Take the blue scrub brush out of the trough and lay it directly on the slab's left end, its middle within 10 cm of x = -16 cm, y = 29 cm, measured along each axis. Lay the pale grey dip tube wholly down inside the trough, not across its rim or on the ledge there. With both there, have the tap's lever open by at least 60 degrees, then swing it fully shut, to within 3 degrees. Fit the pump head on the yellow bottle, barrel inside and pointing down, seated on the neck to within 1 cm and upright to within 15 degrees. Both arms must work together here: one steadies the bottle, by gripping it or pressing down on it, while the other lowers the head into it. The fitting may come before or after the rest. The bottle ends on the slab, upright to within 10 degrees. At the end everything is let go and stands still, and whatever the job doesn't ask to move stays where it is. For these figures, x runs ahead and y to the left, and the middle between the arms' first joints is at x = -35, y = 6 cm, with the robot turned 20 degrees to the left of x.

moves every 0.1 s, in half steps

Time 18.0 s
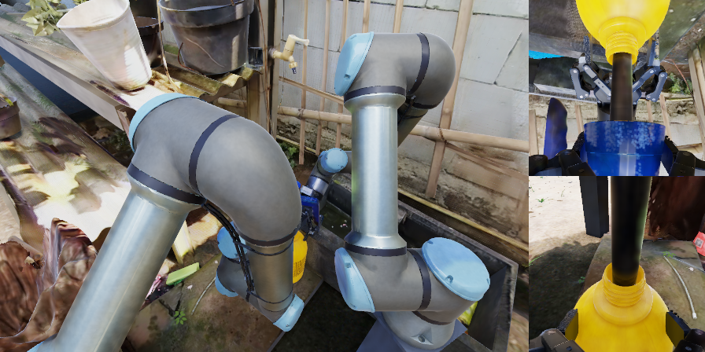C540 R525695398454558432417500556088 L525659401549544575416502554072

L501532498
L501524498
L502524501
L502526501
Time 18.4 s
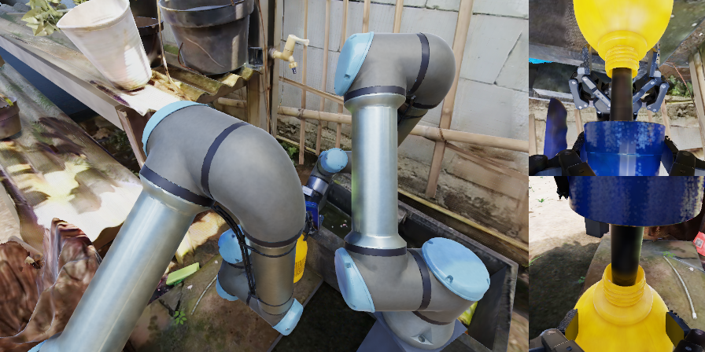C540 R525695398454558432417500556088 L525664401549544575416502554072

L502534501
L501532498
L501532498
L501532498
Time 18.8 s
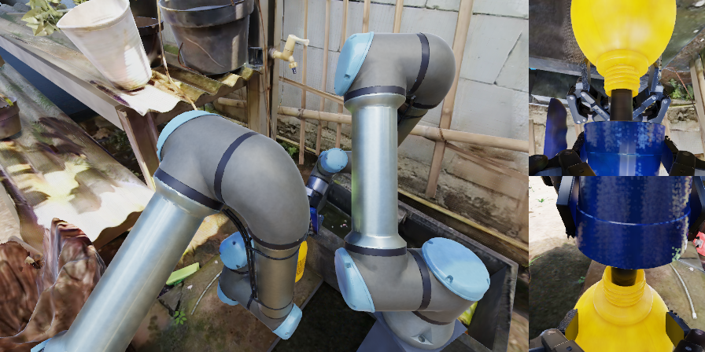C540 R525695398454558432417500556088 L525669401549544575416502554072

L502534501
L503524499
L503524499
L501524498
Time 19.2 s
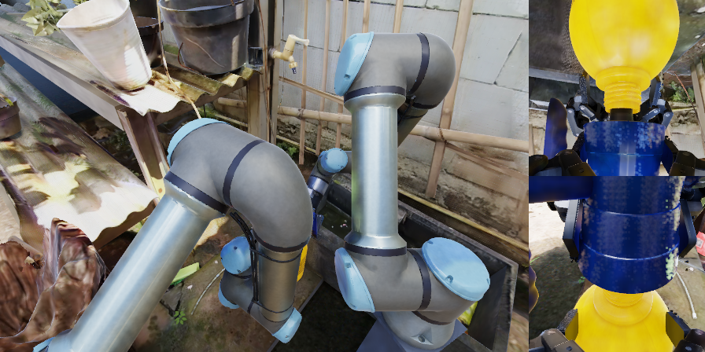C540 R525695398454558432417500556088 L525674401549544575416502554072

L500532500
L500532500
L500534500
L501534498
